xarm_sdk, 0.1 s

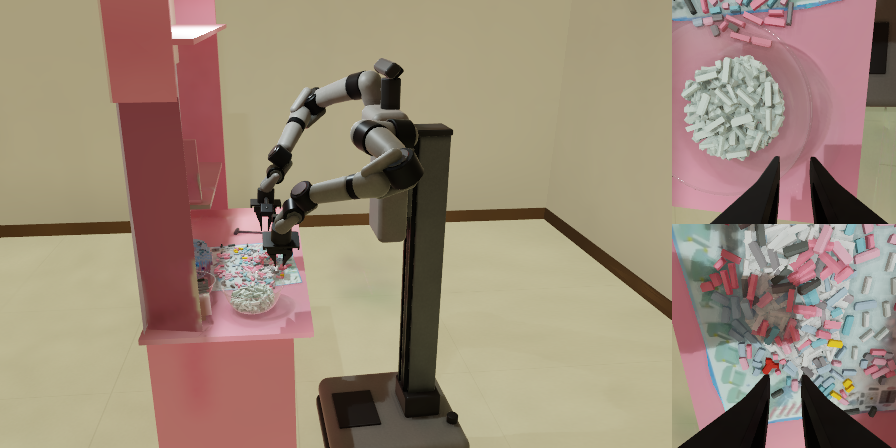R 422 -130 137, 7 0 -100, 100 0 7, 20. L 393 205 150, 6 -34 -94, -100 0 -6, 19. Base. Camera 467 1810 850, -14 -93 -34, -99 15 0
right.set_servo_cartesian([422.3, -129.7, 136.9, 176.1, 0.0, 90.0])
right.set_gripper_position(186)
left.set_servo_cartesian([393.0, 205.2, 149.6, -176.4, -19.8, -91.1])
left.set_gripper_position(180)
base.move(0.0, 0.0, 0.0)

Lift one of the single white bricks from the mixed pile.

right.set_servo_cartesian([422.2, -129.7, 136.8, 176.0, -0.1, 90.1])
right.set_gripper_position(194)
left.set_servo_cartesian([392.9, 205.2, 149.5, -176.4, -19.8, -91.1])
left.set_gripper_position(185)
base.move(10.0, -1.6, 0.1)
